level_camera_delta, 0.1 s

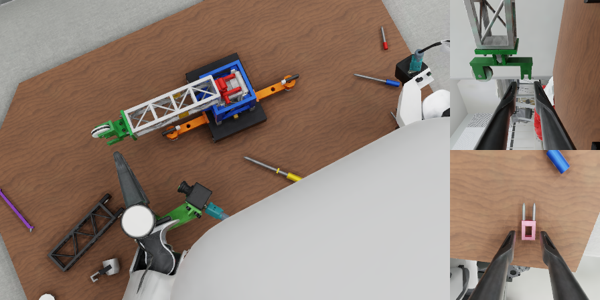R 271 778 180, -14 97 20, 84 1 54, 26. L -136 722 110, -40 0 92, -1 100 0, 19. Camera 817, 0 99 17, 100 0 0

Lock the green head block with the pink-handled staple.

R498508502500500500501 L500500500500500500499
